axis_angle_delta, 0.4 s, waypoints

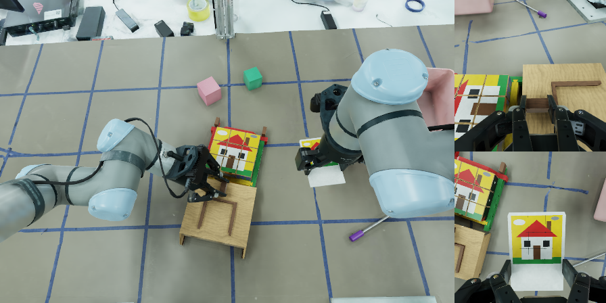R 392 -213 214, 0 -1 -100, 9 -100 1, 75. L 395 17 86, -16 -68 -71, -97 23 -1, 33. Camera 177 -20 801, 41 3 -91, -2 -100 -4

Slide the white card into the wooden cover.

right position: -7.1 -0.9 -2.4; rotation: 0.07 -0.04 -1.00 3.1; gripper: 3.6
left gripper: 0.0
